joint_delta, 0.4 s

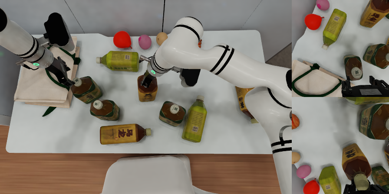R joints 81 95 56 65 77 -80 -11, 392 21 209, 11 29 -95, -94 35 0, 29. L joints -56 -70 102 65 -75 -106 42, 394 285 248, 2 -5 -100, -92 -38 0, 53. Camera 155 -6 848, 25 4 -97, -1 -100 -4

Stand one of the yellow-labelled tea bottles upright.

R491505497502494510501525 L500500500500500500500501
